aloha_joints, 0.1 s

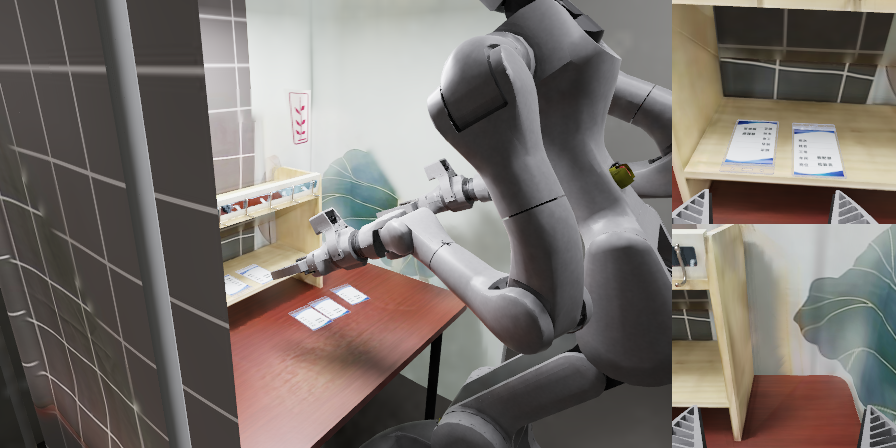R joints -120 2 0 -157 1 -21 -2, 353 -253 275, 91 -6 -41, -7 -100 -1, 107. L joints 84 8 26 -137 -6 38 29, 455 80 197, 87 -3 -48, -4 -100 1, 78. Camera -203 809 668, 54 -77 -34, -82 -58 0
[1.467, 0.147, 0.453, -2.387, -0.110, 0.672, 0.510, 0.65, -2.091, 0.035, 0.005, -2.734, 0.011, -0.366, -0.027, 0.89]

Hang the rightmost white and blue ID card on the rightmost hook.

[1.552, 0.178, 0.431, -2.462, -0.091, 0.657, 0.502, 0.66, -1.998, 0.043, -0.048, -2.657, -0.024, -0.383, -0.071, 0.89]
